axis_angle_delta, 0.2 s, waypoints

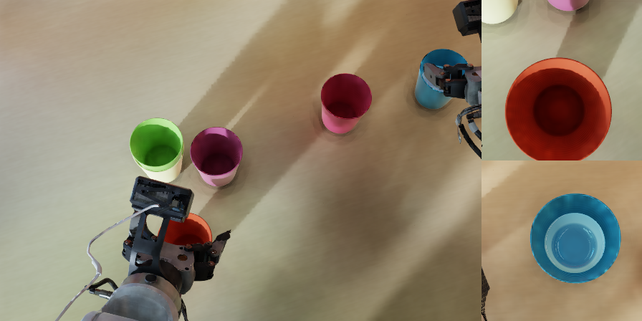R 552 -457 153, 77 -5 -64, -6 -100 1, 102. L 440 -13 129, 66 -40 -64, -51 -86 1, 102. Camera 179 -12 1037, 34 -10 -94, -29 -96 0

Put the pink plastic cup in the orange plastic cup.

right position: 0.2 1.5 -0.3; rotation: 0.00 0.03 1.00 0.9; gripper: 10.2
left position: -0.1 0.1 -2.4; rotation: 0.55 0.82 -0.16 0.5; gripper: 10.2
